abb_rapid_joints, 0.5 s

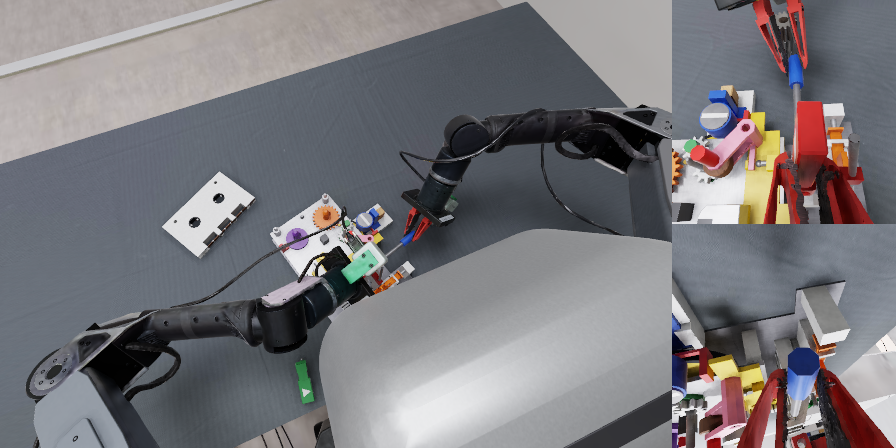R joints 25 131 -67 16 -69 137, 329 -175 103, -34 44 -83, -94 -24 26, 14. L joints -17 150 -37 58 59 -38, 293 -47 169, 22 -76 -62, -97 -22 -9, 11. Camera 169 76 773, 34 -15 -93, -40 -91 0
T_ROB_R: MoveAbsJ [24.7,131.0,-66.8,16.0,-68.6,137.4], vmax, fine, tool0;
T_ROB_R: g_MoveTo 14.1;
T_ROB_L: MoveAbsJ [-16.8,150.0,-37.4,58.3,59.0,-38.4], vmax, fine, tool0;
T_ROB_L: g_MoveTo 10.8;

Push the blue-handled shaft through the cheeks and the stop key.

T_ROB_R: g_MoveTo 0.0;
T_ROB_L: MoveAbsJ [-16.5,149.5,-37.7,58.5,58.6,-37.9], vmax, fine, tool0;
T_ROB_L: g_MoveTo 0.0;
